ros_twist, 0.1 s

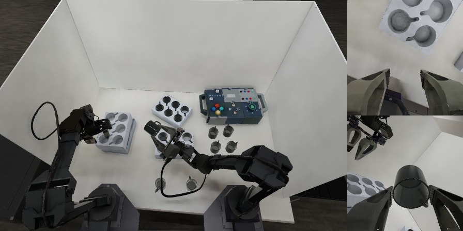R 262 61 308, 59 80 13, 61 -55 58, 50. L 262 323 242, 1 -1 -100, 39 -92 1, 46. Camera -104 -24 1030, 53 2 -85, 0 -100 -2

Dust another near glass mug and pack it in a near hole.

right_twist: {linear: {x: 0.037, y: -0.043, z: -0.176}, angular: {x: -1.71, y: -0.58, z: 0.04}}
right_gripper: {position: 0.036}
left_twist: {linear: {x: 0.000, y: 0.000, z: 0.000}, angular: {x: 0.00, y: 0.00, z: 0.00}}
left_gripper: {position: 0.046}
